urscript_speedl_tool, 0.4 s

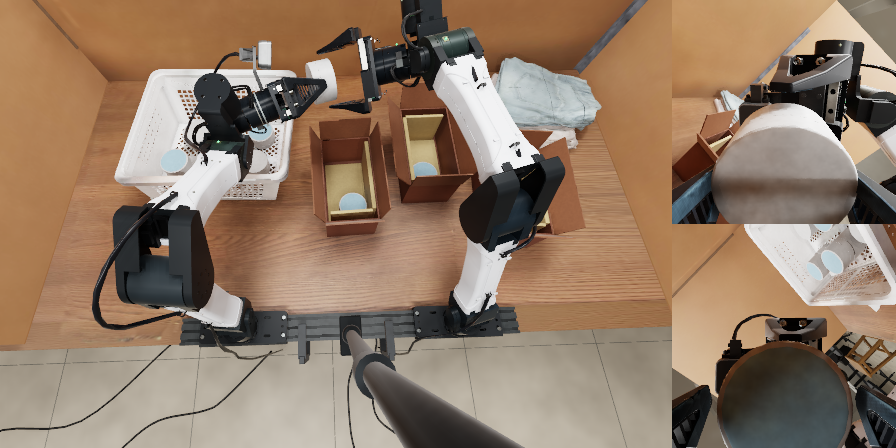R -12 457 449, -96 28 -1, 21 69 -69, 90. L -35 462 438, 92 -8 38, 21 -72 -66, 72. Camera 790, 0 94 34, 100 0 0

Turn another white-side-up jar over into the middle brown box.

speedl(in_tool([0.000, 0.002, 0.000, 0.00, -0.01, -0.01]), a=5) # right
rq_move(119) # right
speedl(in_tool([0.001, 0.000, 0.000, 0.00, 0.00, 0.00]), a=5) # left
rq_move(170) # left
